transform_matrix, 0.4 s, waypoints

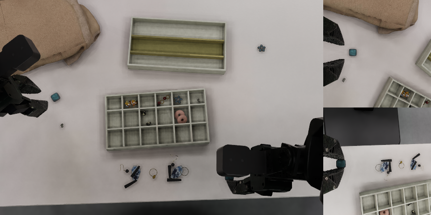R 244 -147 57, 3 34 -94, 100 -8 0, 17. L 433 260 48, 18 -29 -94, -86 -52 0, 28. Camera 157 3 943, 26 -1 -97, -4 -100 0
right matrix: 0.080 0.996 0.026 0.244 0.938 -0.085 0.335 -0.147 0.336 -0.002 -0.942 0.057; gripper: 0.017
left matrix: 0.484 -0.857 0.177 0.433 -0.805 -0.515 -0.295 0.260 0.344 0.000 -0.939 0.048; gripper: 0.028

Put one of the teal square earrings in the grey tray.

right matrix: 0.159 0.985 0.069 0.284 0.918 -0.173 0.357 -0.110 0.363 0.007 -0.932 0.064; gripper: 0.010
left matrix: 0.482 -0.858 0.176 0.437 -0.805 -0.513 -0.297 0.252 0.345 0.001 -0.939 0.041; gripper: 0.029
